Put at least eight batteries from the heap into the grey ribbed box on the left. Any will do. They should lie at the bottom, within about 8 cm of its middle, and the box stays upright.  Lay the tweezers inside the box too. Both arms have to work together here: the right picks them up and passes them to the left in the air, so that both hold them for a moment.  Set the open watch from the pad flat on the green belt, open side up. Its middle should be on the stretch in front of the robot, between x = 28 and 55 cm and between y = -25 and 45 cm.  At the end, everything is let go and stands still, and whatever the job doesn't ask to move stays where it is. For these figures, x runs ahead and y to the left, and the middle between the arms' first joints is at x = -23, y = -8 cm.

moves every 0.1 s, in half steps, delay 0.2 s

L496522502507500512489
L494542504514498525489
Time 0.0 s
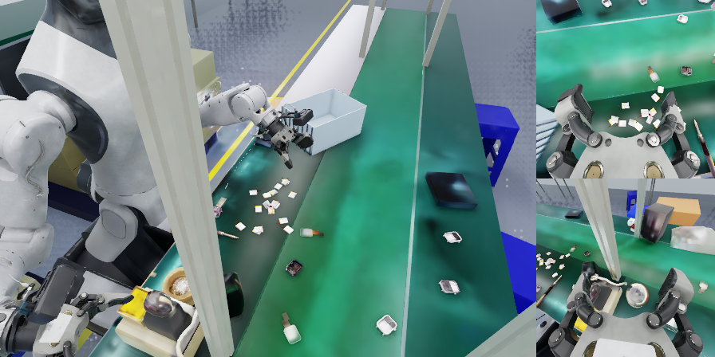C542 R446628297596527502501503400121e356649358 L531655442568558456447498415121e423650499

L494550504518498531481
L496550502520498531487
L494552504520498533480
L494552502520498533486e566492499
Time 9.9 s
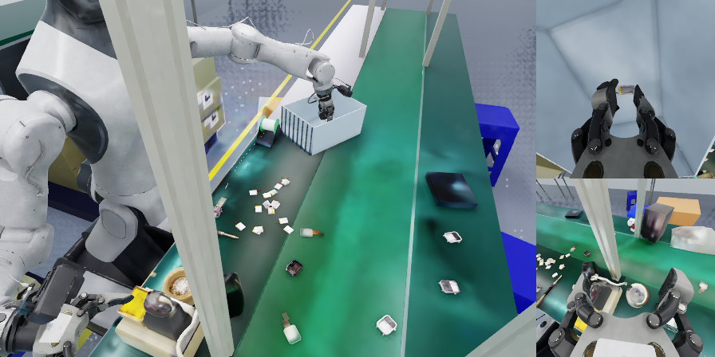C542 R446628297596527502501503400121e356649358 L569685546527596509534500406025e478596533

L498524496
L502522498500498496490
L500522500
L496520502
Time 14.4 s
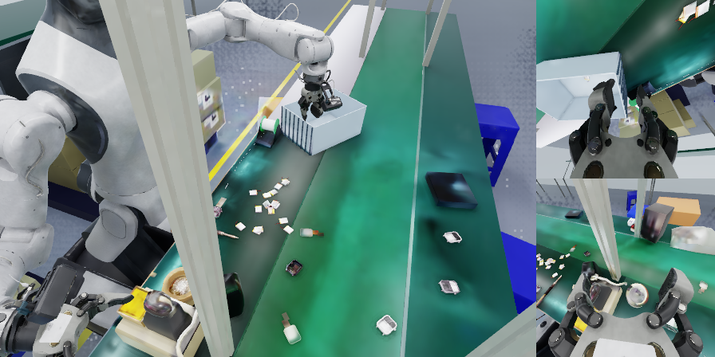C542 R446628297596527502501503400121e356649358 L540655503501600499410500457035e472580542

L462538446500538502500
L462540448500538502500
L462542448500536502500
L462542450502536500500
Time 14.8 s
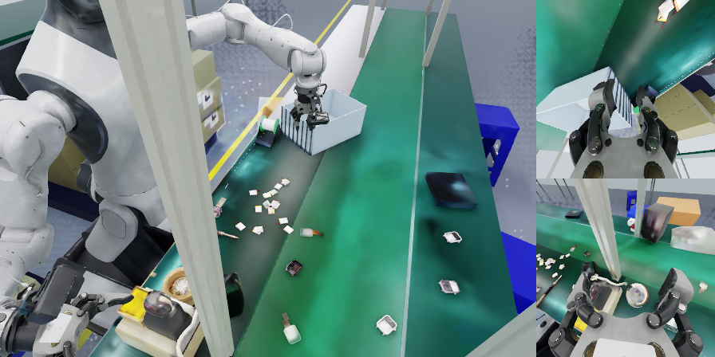C542 R446628297596527502501503400121e356649358 L533661492500600499402500482035e473581541

L462544450502536500500
L462546450500534502500
L465548454500534504500
L465550454500534502500
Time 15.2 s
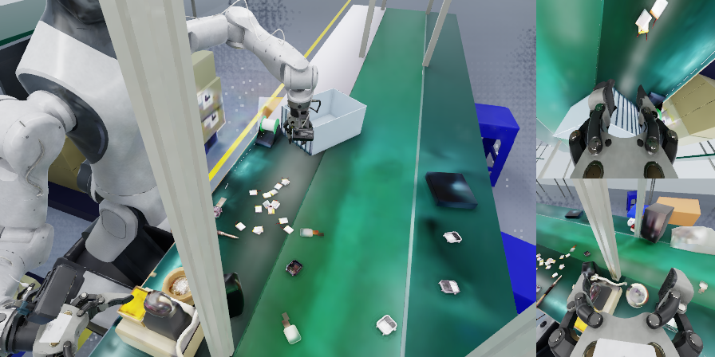C542 R446628297596527502501503400121e356649358 L527669482501600500400501508035e476583539

L465550454500532502500
L463552454502532502500
L465552456502532502500
L465552456500532502500
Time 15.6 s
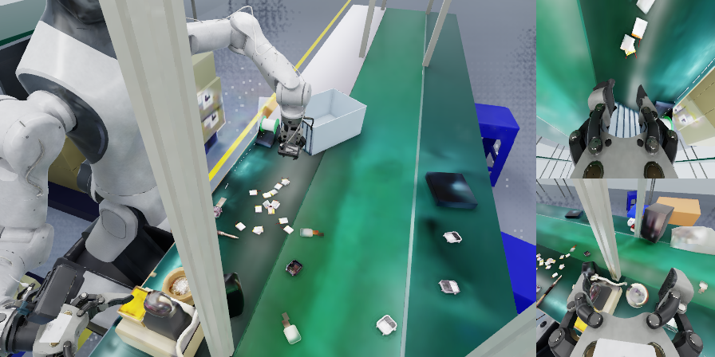C542 R446628297596527502501503400121e356649358 L521679472501600500406501533035e480587534

L478532475500520502500e517502479
L481528479500516502500e515498479
L488526479502516500500
L484530475500516500500
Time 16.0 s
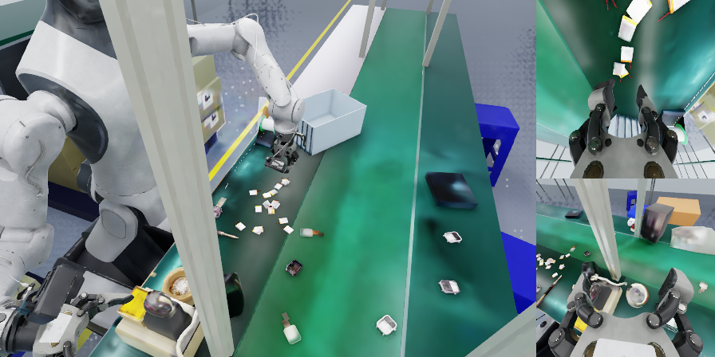C542 R446628297596527502501503400121e356649358 L516687466500600500413500549035e483590529

L487524485500512500500
L487520491502510502500
L491516491502508502500e513494483
L491516491500506502500e513490483
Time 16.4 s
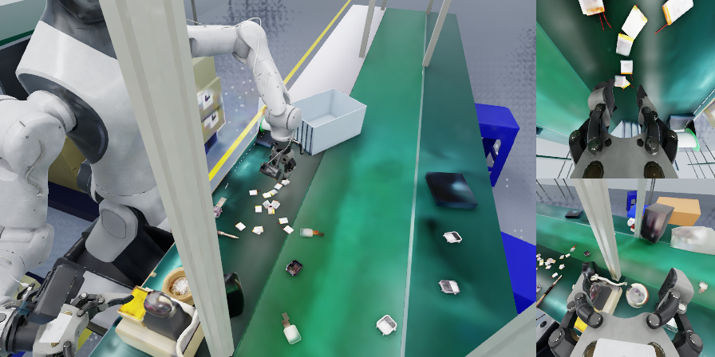C542 R446628297596527502501503400121e356649358 L513691462500600500418500557035e484591526

L497512492500506498500
L497510492500506498500
L495512490500506500500
L491514491500506502500
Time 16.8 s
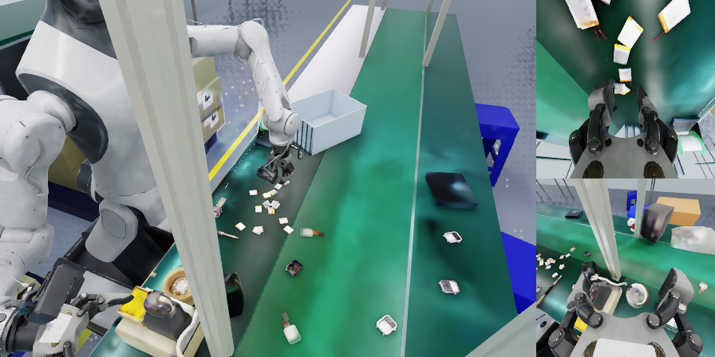C542 R446628297596527502501503400121e356649358 L512694460501600500420500561035e486591523

L494510496e511488485
L496506500e509484489
L504500502
hold
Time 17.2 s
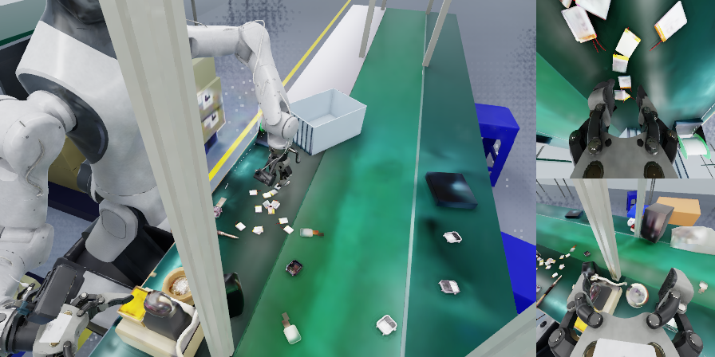C542 R446628297596527502501503400121e356649358 L511696459499600500422499563035e487591522

hold
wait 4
L500506498500494500500
L500514496500486500500
L498522498502488500500
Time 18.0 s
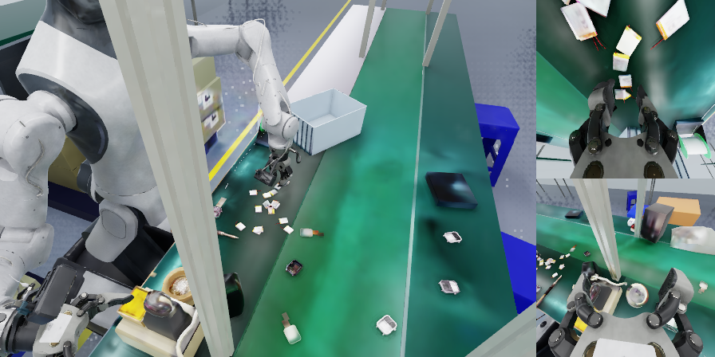C542 R446628297596527502501503400121e356649358 L511696459500600500422500562035e488590521

L496526500
L496518502500498500465
L496510502500500500465
L498504502500500502477e504494496
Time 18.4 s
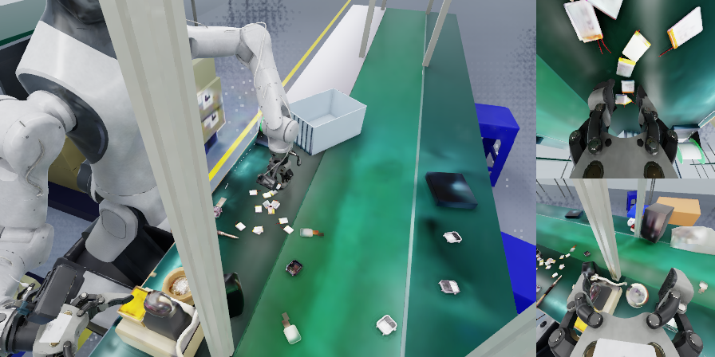C542 R446628297596527502501503400121e356649358 L511699458500600500418500557023e488591519

L496502502502500502481e504494496
L498500502502500500481
L498502502500500500481
L503484508
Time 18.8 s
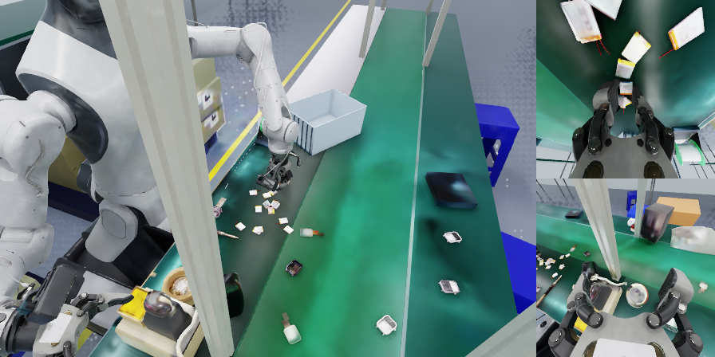C542 R446628297596527502501503400121e356649358 L511700458500600501418499557020e488591519

L507464516
L511456515
L513458509
L506474504
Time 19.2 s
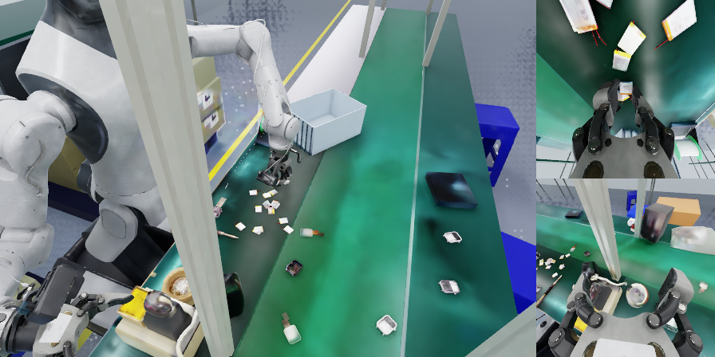C542 R446628297596527502501503400121e356649358 L512696461499600501418499557020e488589521

L506488500
L502496498e504490496
L502496498e504490494
hold
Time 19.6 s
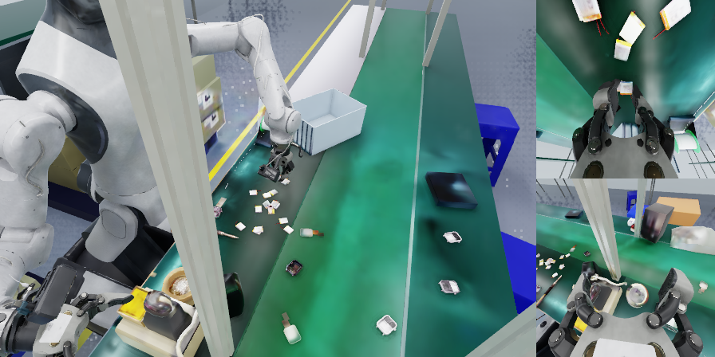C542 R446628297596527502501503400121e356649358 L513692462499600500417499556020e487587523

hold
hold
L509476515500486500490
L518456533500472500490
L531444546500464498490
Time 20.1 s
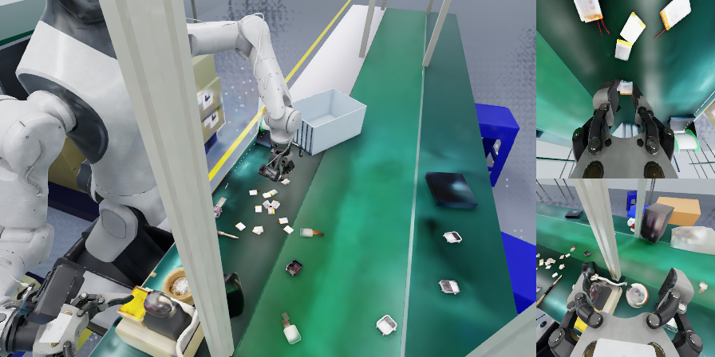C542 R446628297596527502501503400121e356649358 L513691462499600500416499554020e486585524

L533440546500462498490
L533440548500460498490
L534442550498460498490
L534448550498460498490
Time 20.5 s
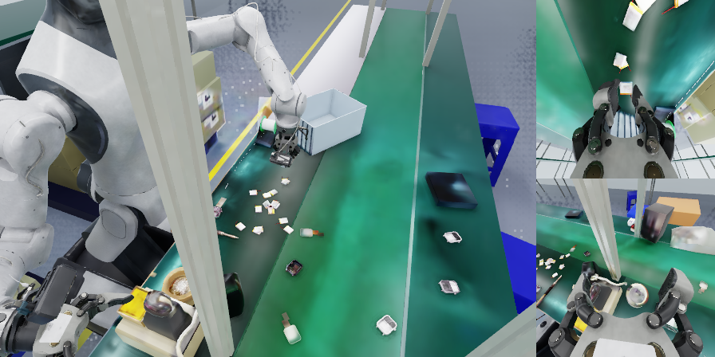C542 R446628297596527502501503400121e356649358 L518680472499600501404499529020e482581531

L534450550498460498490
L534454552500460498490
L536456554500458498490
L536460554500458498490
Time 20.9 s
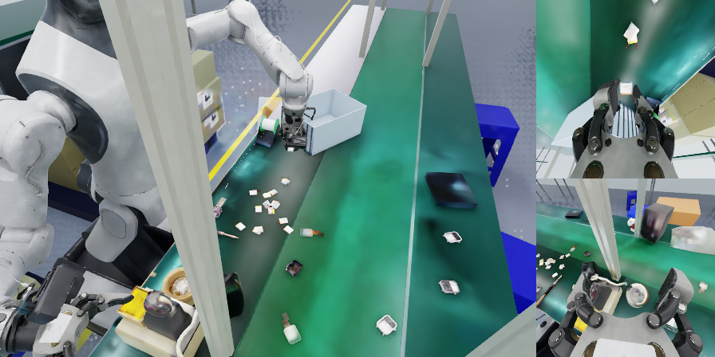C542 R446628297596527502501503400121e356649358 L524670483499600500400499501020e477577537

L536462554498460498490
L536466554498460498490
L536468556500458498490
L536472556500458498490
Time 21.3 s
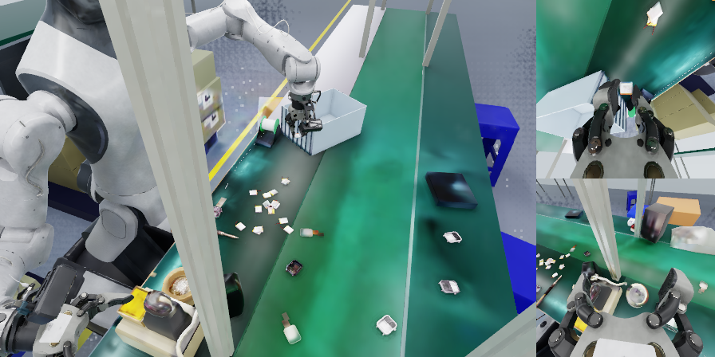C542 R446628297596527502501503400121e356649358 L530663493499600499404499472020e473576541

L536474556500460498490
L534478556500460498490
L534480556500458498490
L534484556498458498490
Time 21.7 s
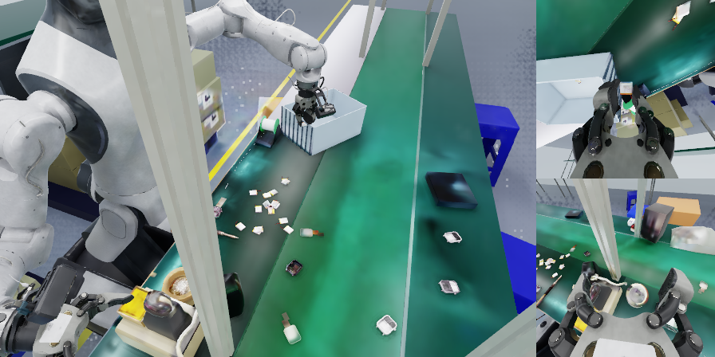C542 R446628297596527502501503400121e356649358 L536658504500600500416500446020e471575543

L534486556498460498490
L534490558500460500490
L534492558500460500490
L530498550500462498490
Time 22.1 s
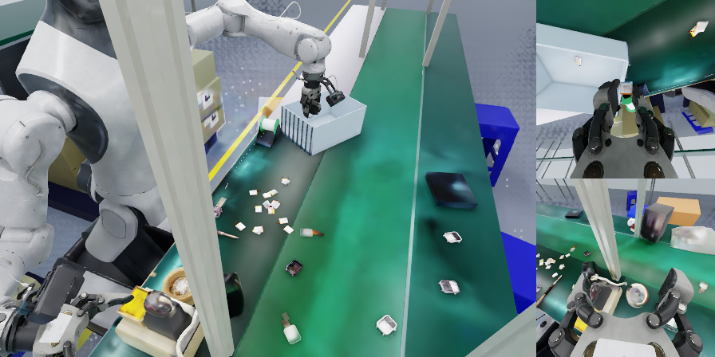C542 R446628297596527502501503400121e356649358 L543656515500600499435499424020e471575543

L525502548500466500490
L527504548500466500490
L530506554502460498490
L530510554502458498490
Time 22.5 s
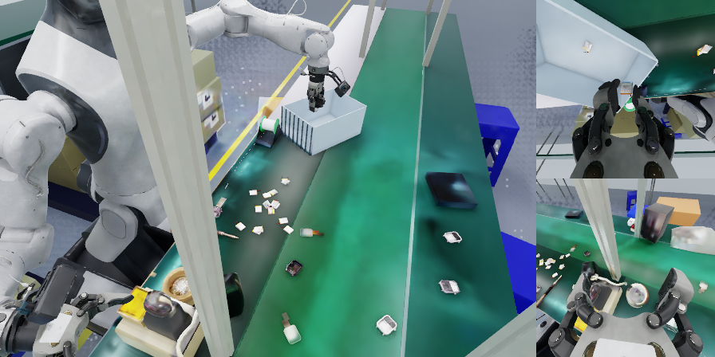C542 R446628297596527502501503400121e356649358 L548655525501600499456499410020e472576542

L530514552500460496490
L528520552500460496490
L526524552502460496490
L526532550502460494490
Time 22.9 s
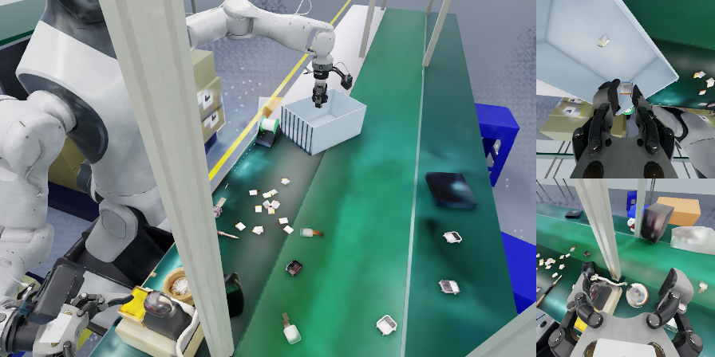C542 R446628297596527502501503400121e356649358 L554657535504600499484500401020e475577539

L525536546502460494490
L521544547503462492490
L521550541503462490490
L515560537503464490490
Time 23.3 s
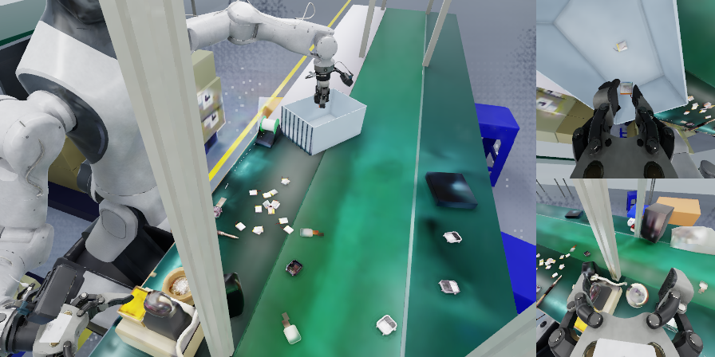C542 R446628297596527502501503400121e356649358 L560664544509600502512501401020e478580536

L514564533505464490490
L510568525505468490490
L505570520505472490490
L499544512504484494490
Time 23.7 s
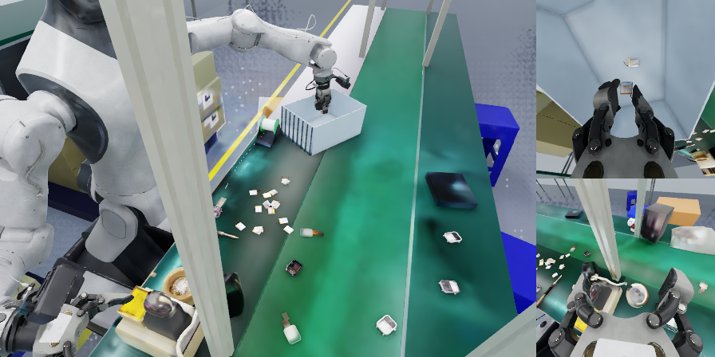C542 R446628297596527502501503400121e356649358 L564676550517598507537501407020e480586534

L499540508504488496490
L504542506503486492490
L498546506504488494490
L496528504502494496490
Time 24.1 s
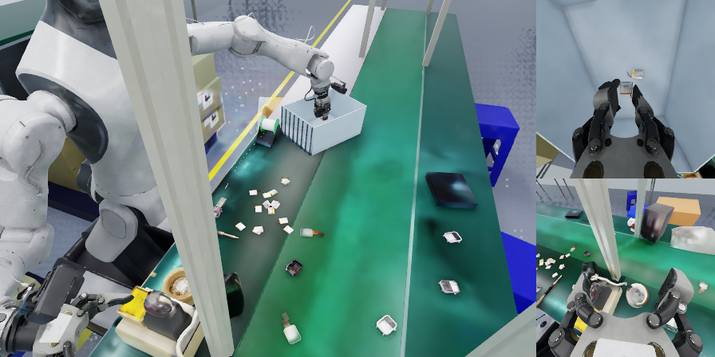C542 R446628297596527502501503400121e356649358 L564684551520597511547501412020e480589533

L498522502502494496490
L500522502502494496490
L498522500502494498490
L500518500
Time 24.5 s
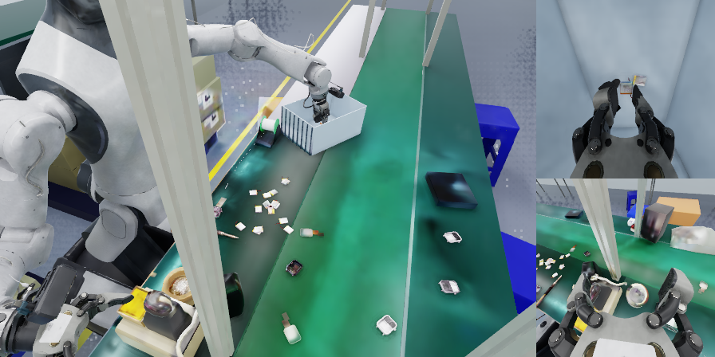C542 R446628297596527502501503400121e356649358 L564690552524596514552500415020e480593532

L500516504502496498490
L500516504502496496490
L498516504502496496490
L498514500502496498490
